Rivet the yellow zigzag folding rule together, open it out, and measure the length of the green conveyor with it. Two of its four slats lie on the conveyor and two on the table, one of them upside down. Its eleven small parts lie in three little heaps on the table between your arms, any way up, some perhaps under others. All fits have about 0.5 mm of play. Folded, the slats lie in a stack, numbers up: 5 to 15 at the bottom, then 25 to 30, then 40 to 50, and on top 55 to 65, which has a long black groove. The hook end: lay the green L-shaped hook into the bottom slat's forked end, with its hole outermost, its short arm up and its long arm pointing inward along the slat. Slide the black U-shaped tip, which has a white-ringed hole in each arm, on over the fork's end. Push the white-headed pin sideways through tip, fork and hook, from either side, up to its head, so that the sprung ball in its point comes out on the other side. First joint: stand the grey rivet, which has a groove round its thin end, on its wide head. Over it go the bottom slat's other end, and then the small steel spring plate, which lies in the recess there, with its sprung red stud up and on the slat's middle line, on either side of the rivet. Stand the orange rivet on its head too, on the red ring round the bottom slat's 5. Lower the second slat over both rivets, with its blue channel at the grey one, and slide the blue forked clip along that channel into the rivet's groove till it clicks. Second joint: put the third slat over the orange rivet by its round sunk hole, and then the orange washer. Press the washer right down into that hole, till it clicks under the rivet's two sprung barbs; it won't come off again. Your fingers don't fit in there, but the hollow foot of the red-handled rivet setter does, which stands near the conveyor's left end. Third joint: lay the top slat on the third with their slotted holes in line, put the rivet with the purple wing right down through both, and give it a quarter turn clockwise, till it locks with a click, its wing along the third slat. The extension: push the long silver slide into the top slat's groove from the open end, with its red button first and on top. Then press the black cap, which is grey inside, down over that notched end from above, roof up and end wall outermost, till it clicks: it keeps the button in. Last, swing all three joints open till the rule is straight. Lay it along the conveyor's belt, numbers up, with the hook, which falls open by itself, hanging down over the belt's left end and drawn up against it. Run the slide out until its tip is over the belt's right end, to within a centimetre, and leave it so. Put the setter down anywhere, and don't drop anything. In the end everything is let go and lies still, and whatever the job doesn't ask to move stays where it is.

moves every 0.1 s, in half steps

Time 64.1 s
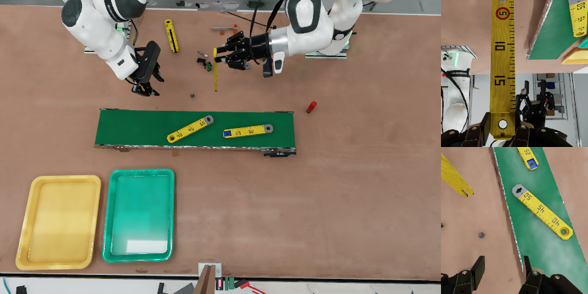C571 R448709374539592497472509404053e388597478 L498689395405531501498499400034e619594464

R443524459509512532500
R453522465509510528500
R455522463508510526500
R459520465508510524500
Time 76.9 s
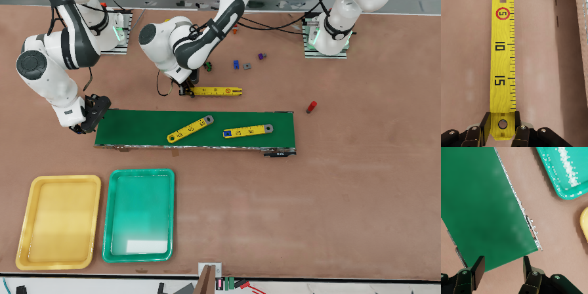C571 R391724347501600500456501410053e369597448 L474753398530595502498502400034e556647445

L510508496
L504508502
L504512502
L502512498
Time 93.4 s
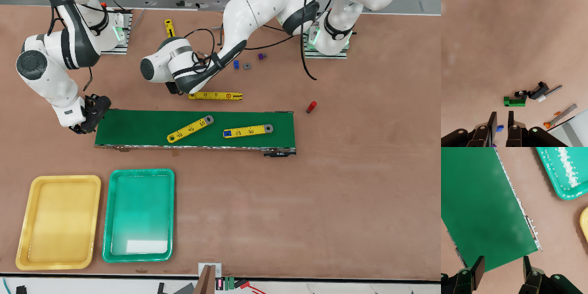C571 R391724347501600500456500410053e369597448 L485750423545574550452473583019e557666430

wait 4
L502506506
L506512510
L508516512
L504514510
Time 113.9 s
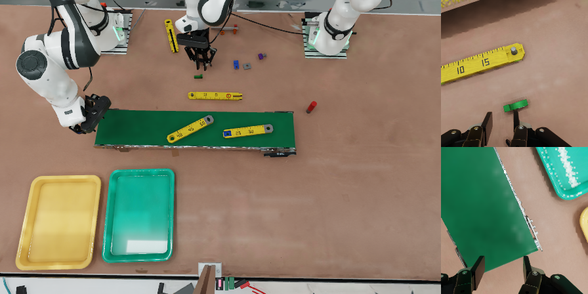C571 R391724347501600500456500410053e369597448 L483751423502591459406515531031e573616466

L494480500520548482500
L496482500520550484500
L496482500520550484500
L496482498520550486500
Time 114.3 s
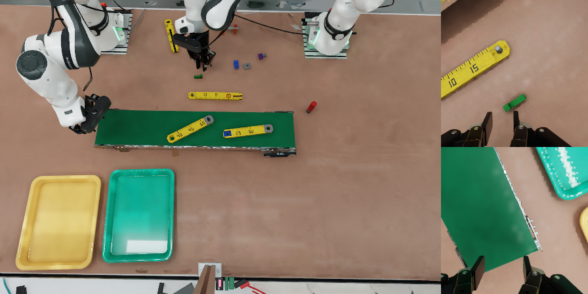C571 R391724347501600500456500410053e369597448 L483750423501595468419520555031e575615461

L496482498520550486500
L496482498518550488500
L496482498518550488500
L496482500518550490500
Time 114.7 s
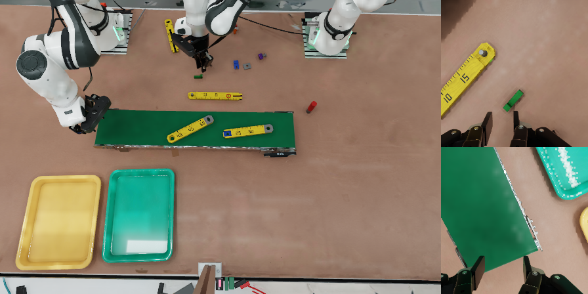C571 R391724347501600500456500410053e369597448 L482749422500597476437519575031e576614456

L496482500518550490500
L498482498518550490500
L500480498518550490500
L500482498518548492500
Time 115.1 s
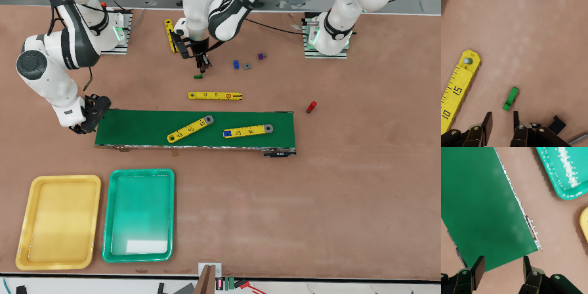C571 R391724347501600500456500410053e369597448 L482749421500599485459514590031e577614452

L500482498518548492500
L500484498516548494500
L498486498516548494500
L498492500516544496500
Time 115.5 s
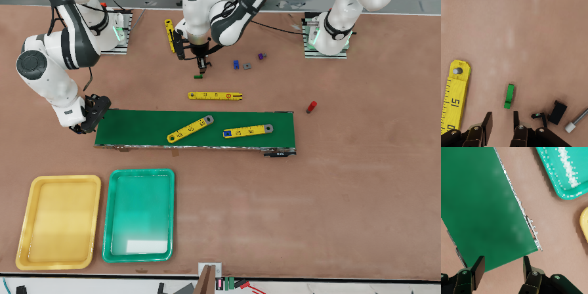C571 R391724347501600500456500410053e369597448 L482748420500600493483507598031e578614448

L496498500516542496500
L496508500512530498500
L492516500510518498500
L490522502506510498500
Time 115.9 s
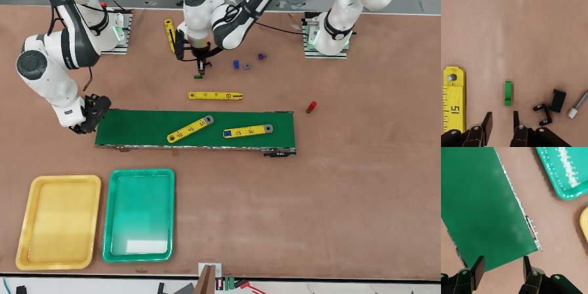C571 R391724347501600500456500410053e369597448 L483748420500600497498503600031e579614446

L488524504506506498500
L486520504504504500500
L484520502
L482520500
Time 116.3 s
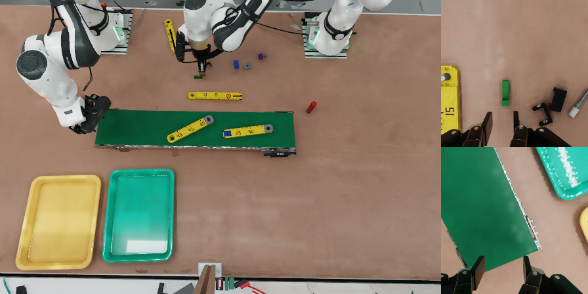C571 R391724347501600500456500410053e369597448 L484751421501600498499502600031e578615445

L482516500
L482512498
L482508498
L482506498
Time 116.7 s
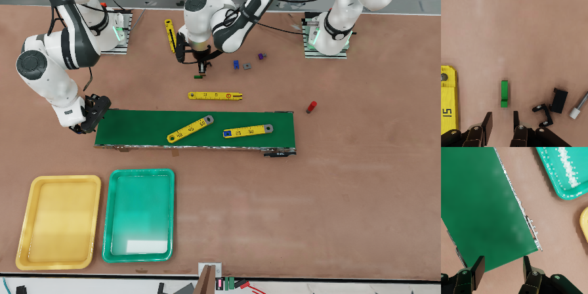C571 R391724347501600500456500410053e369597448 L484752421501600498499502600031e577616445

L480504498
L482504498
L484506498
L490506496
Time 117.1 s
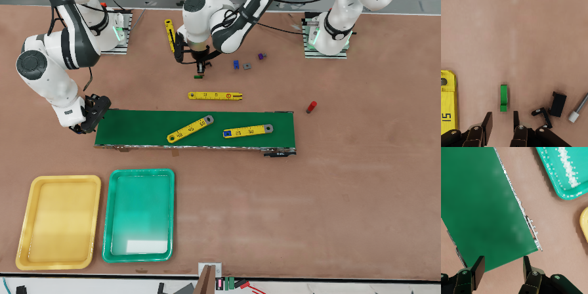C571 R391724347501600500456500410053e369597448 L482752421500600499499501600031e577617444

L494504496
L498502498
hold
hold
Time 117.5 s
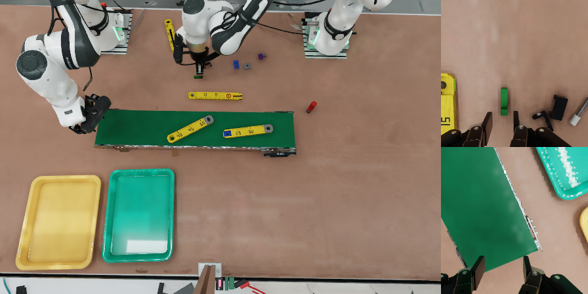C571 R391724347501600500456500410053e369597448 L482753421500600500500500600031e576617443

L502496498
L502496498
L504498498
L504498498
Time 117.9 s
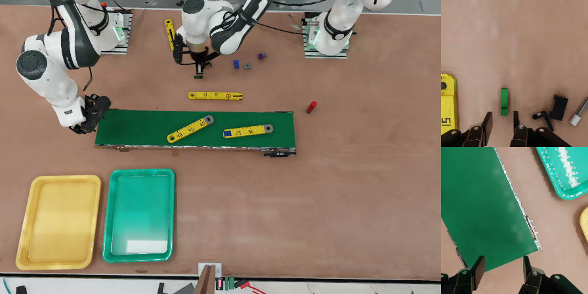C571 R391724347501600500456500410053e369597448 L481753421500600499500501600031e576617443

L504498500
L504498500
L504498500
L504498500
L504498500
L504498500
L504498500
L504498500
L504498500
L504498500
L504498500
L504498500
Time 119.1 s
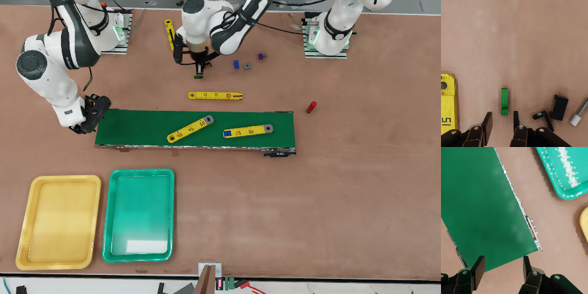C571 R391724347501600500456500410053e369597448 L481753420500600499500501600031e576617443

L504506500
L504516500
L504516500
L502520500
L498524500
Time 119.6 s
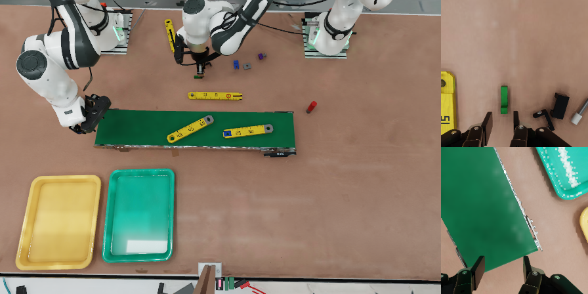C571 R391724347501600500456500410053e369597448 L483754421500600499500501600031e576618443

L496528500
L494526500
L492528498
L492530498
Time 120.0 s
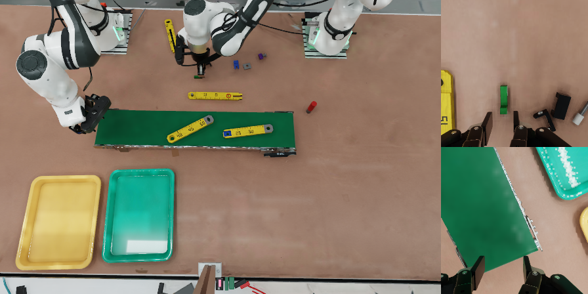C571 R391724347501600500456500410053e369597448 L483755421500600499500501600031e576618443

L492528498
L490526500
L490524500
L490520500
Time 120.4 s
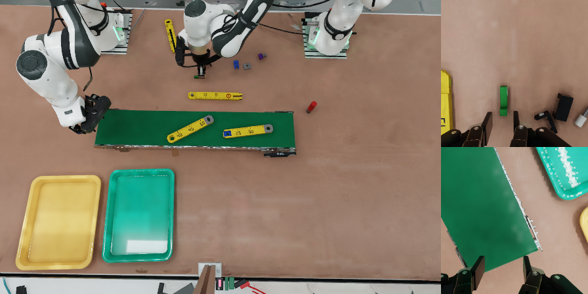C571 R391724347501600500456500410053e369597448 L483757421501600499500501600031e575619443

L490518500
L490518500
L490516498
L490516498
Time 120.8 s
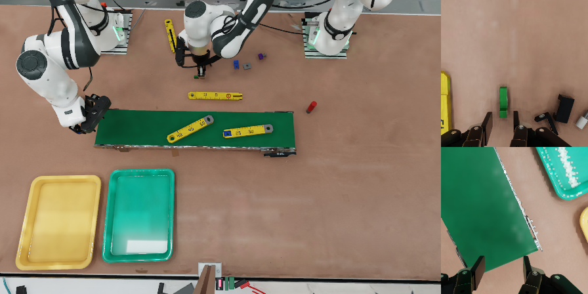C571 R391724347501600500456500410053e369597448 L483758421500600499500501600031e575619442

L492512498
L492506500
L490500500
L492496498
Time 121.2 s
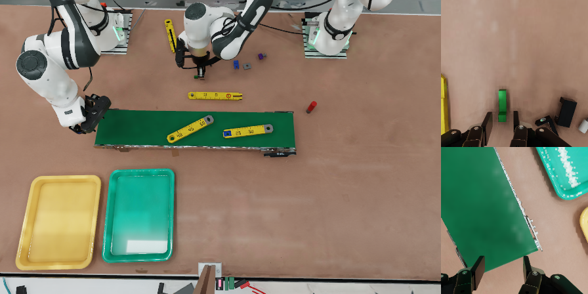C571 R391724347501600500456500410053e369597448 L482760421500600499500501600031e574620442

L494496498
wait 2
L504500500
L504500502
L504500502
L504500502
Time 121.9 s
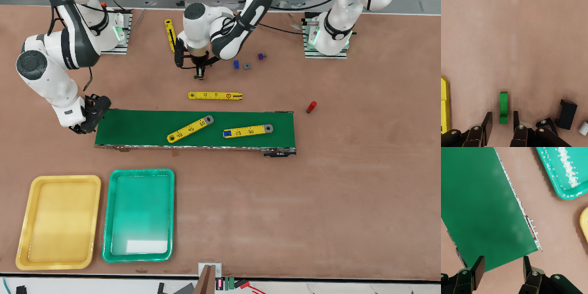C571 R391724347501600500456500410053e369597448 L482759420500600499500501600031e574620442

hold
hold
hold
hold
L500498500500500500469
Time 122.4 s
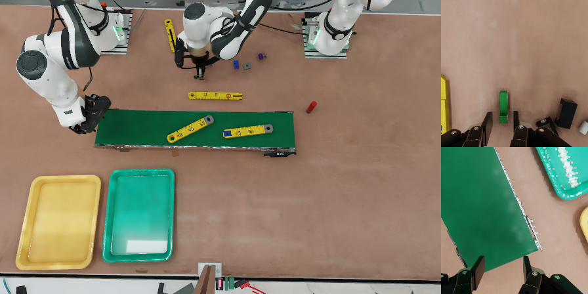C571 R391724347501600500456500410053e369597448 L482759420500600499500501600030e574620442

L500498500500500500469
L500498500500500500471
L500498500502500500486
L500498500502500500490
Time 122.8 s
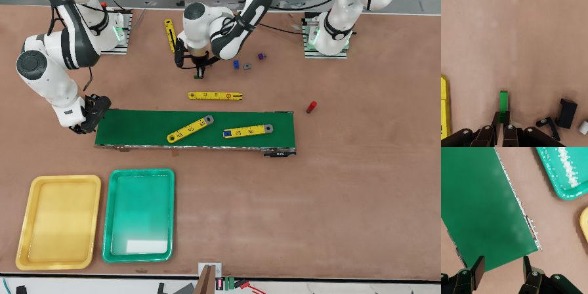C571 R391724347501600500456500410053e369597448 L482759420500600499500501600010e574620442

L500498500502500500490
L500500502502500500490
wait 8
L500482500
L502464500
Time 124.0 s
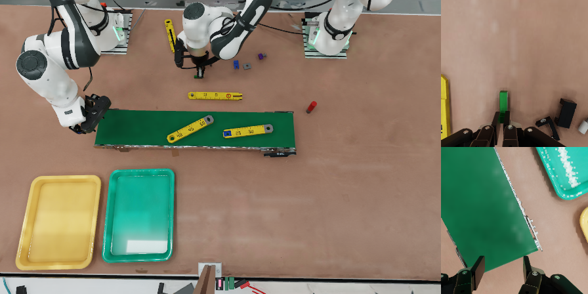C571 R391724347501600500456500410053e369597448 L482759420500600499499501600010e574620442

L524450488
L550438475
L563438471498504500490
L585446464
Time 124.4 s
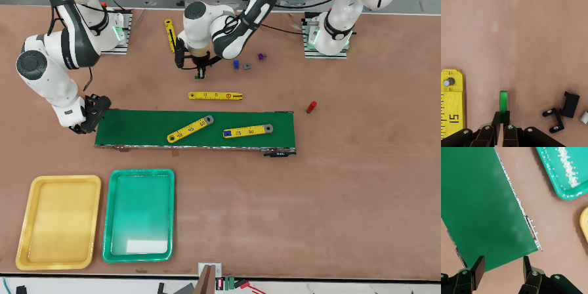C571 R391724347501600500456500410053e369597448 L484753416500600500499500600010e578617441

L601458466
L611466466
L592474478
L588476476
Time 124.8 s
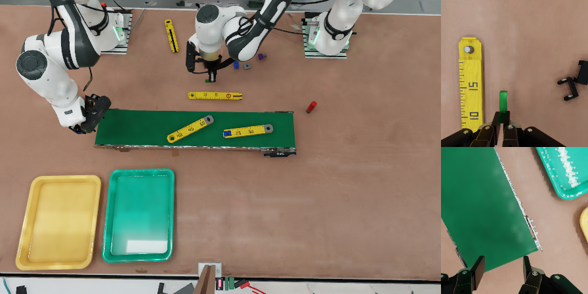C571 R391724347501600500456500410053e369597448 L496751410502600500500500600010e584612441

L588476474498504504491
L595474468498504506491
L582476475498504506491
L586474472498502506491
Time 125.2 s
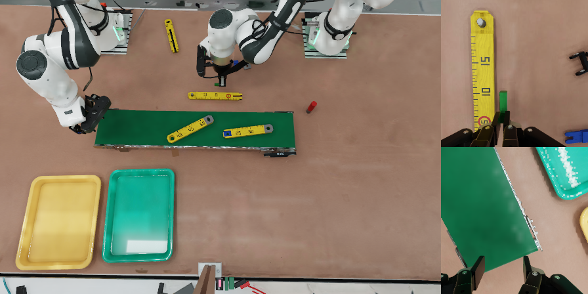C571 R391724347501600500456500410053e369597448 L506750404502600501501499600010e590608441

L589474470496502504491
L593474468496504504491
L580474473496502504491
L574482477496502504491
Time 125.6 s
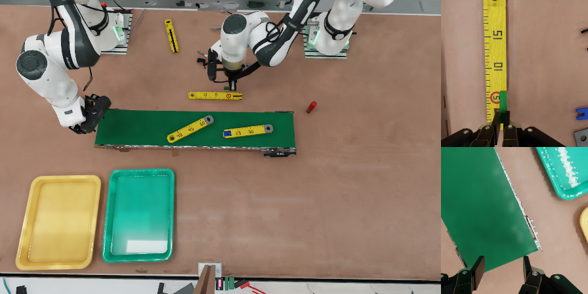C571 R391724347501600500456500410053e369597448 L516748399502600501502499600010e595605441

L566490481496502506491
L562496483496502506491
L556496487496502504491
L544500491
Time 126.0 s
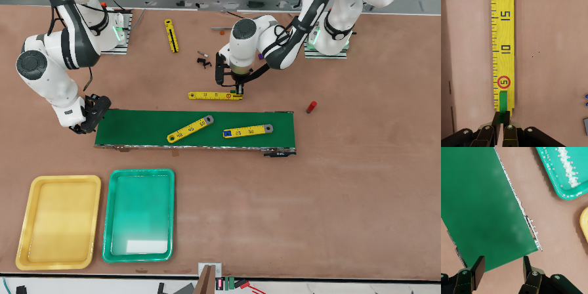C571 R391724347501600500456500410053e369597448 L522750396502600501502499600010e597604441

L530502497496502504491
L522504502496502504491
L518508502496502504491
L516508500496502504491
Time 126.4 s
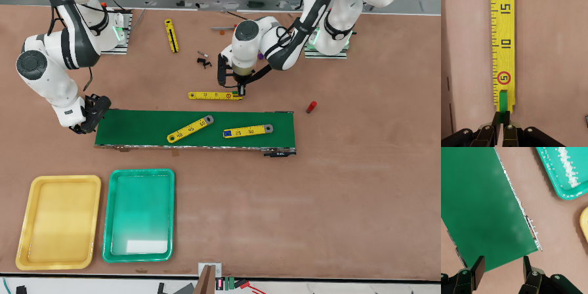C571 R391724347501600500456500410053e369597448 L524751396502600501502499600010e597604441

L516512498496502504491
L514516498496502504491
L514516498
L512514498
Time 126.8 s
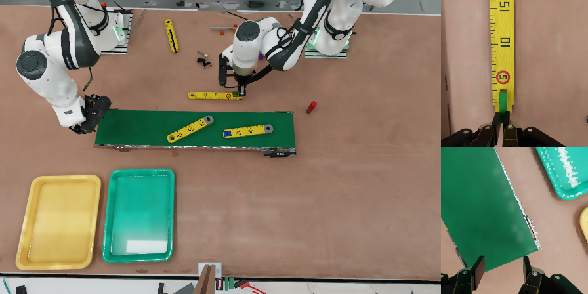C571 R391724347501600500456500410053e369597448 L524752396501600501502499600010e597605440

L512510496
L510506496
L510504496
L510504498
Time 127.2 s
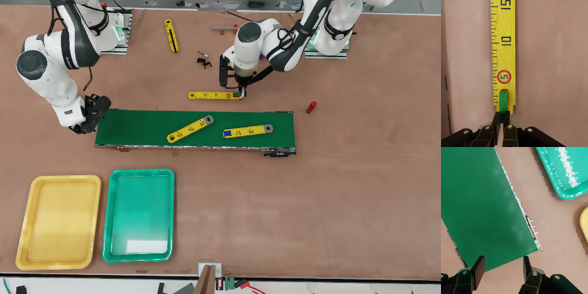C571 R391724347501600500456500410053e369597448 L525753395500600501503499600010e597605440

L508502500
L504498502
L500496502
L498494502
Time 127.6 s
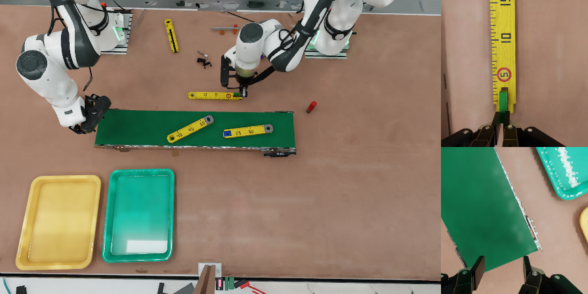C571 R391724347501600500456500410053e369597448 L526754396500600500503500600010e597605440

L500494502
L502494500
L502494498
L502494498
L502494498
L502494500
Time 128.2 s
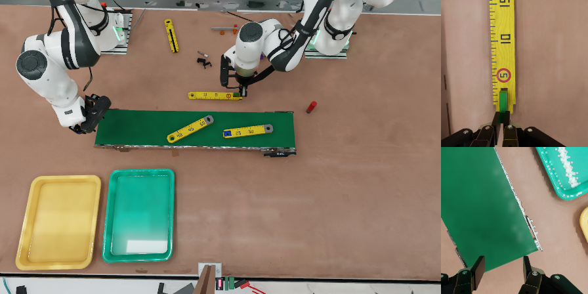C571 R391724347501600500456500410053e369597448 L525754396500600500503500600010e597605440

L502496500
L504498500
L504498502
L504500502
L504500502
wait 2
